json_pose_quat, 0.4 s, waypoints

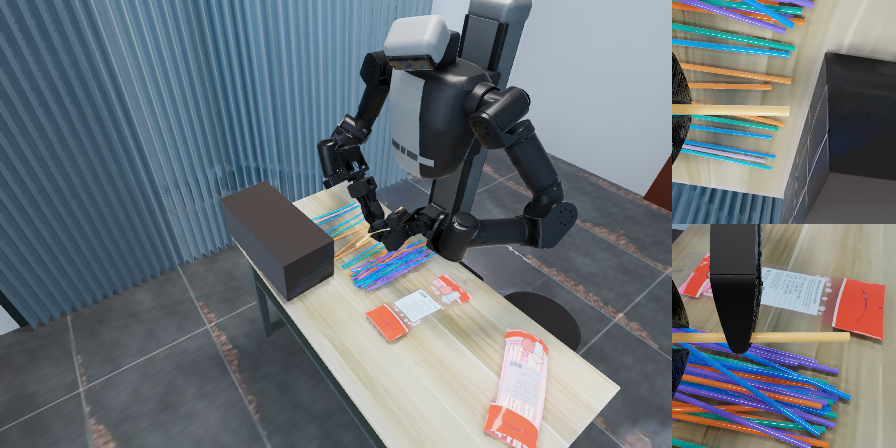R 226 45 162, -5 65 -76, 20 -74 -64, 13. L 267 61 159, 20 -72 -66, 17 -64 75, 6. Camera 892 769 997, -43 -63 -65, -83 56 0
{"right": {"position": [0.226, 0.045, 0.162], "rotation": [0.345, -0.933, -0.104, -0.013], "gripper": 0.013}, "left": {"position": [0.267, 0.061, 0.159], "rotation": [0.407, 0.904, 0.119, 0.055], "gripper": 0.006}}

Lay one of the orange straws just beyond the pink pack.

{"right": {"position": [0.227, 0.025, 0.184], "rotation": [0.345, -0.933, -0.104, -0.011], "gripper": 0.019}, "left": {"position": [0.267, 0.061, 0.158], "rotation": [0.405, 0.905, 0.119, 0.054], "gripper": 0.000}}
